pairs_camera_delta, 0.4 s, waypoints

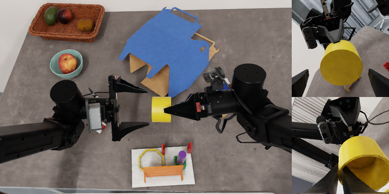R 55 33 539, -99 14 6, 6 0 100, 4. L -6 28 573, 100 -1 -6, 2 96 27, 81. Camera 710, -5 -50 -87

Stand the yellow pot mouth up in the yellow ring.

R: position x=+0 y=-1 z=+0 rotation rx=+0.0 ry=-0.3 rz=-0.2 grip=-4 | L: position x=-13 y=+1 z=-1 rotation rx=+0.1 ry=-0.4 rz=+0.1 grip=+1
